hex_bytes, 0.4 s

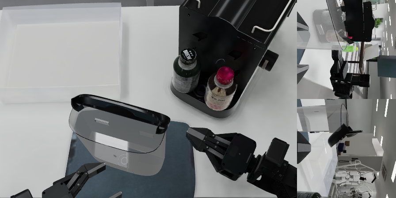R 64 689 239, -87 0 50, 50 0 87, 0. L -105 672 139, 84 17 52, 53 0 -85, 59. Camera 843, -4 90 42, 100 4 0

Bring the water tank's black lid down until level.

8028017FF7FA7FF800FFF83F87085F7807E1823757
